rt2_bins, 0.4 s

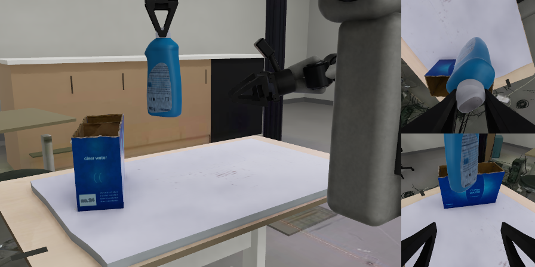R 371 -34 231, 55 79 -26, 82 -57 0, 77. L 456 107 374, 1 -1 -100, -90 44 -1, 32. Camera -319 560 345, 79 -57 -22, -58 -81 0

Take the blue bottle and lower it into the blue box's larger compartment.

0 127 128 126 128 129 128 35 145 172 132 127 127 49 255
